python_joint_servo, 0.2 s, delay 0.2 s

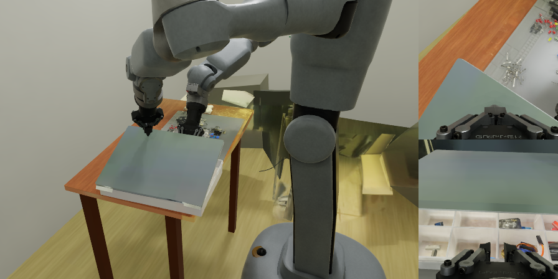R joints -12 68 -63 84 36 -23 -29, 381 158 40, -5 70 -71, 100 7 0, 18. L joints -28 -26 93 -104 -77 34 8, 488 192 131, 31 -37 -87, -78 -63 0, 0. Camera -34 991 648, 31 -81 -50, -93 -36 0
right.servo_j([-0.205, 1.181, -1.093, 1.470, 0.622, -0.398, -0.513])
right.gripper.move(0.018)
left.servo_j([-0.483, -0.462, 1.621, -1.814, -1.352, 0.598, 0.139])
left.gripper.move(0.000)

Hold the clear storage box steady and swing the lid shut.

right.servo_j([-0.138, 1.079, -1.099, 1.574, 0.669, -0.411, -0.529])
right.gripper.move(0.026)
left.servo_j([-0.501, -0.535, 1.710, -1.780, -1.405, 0.542, 0.098])
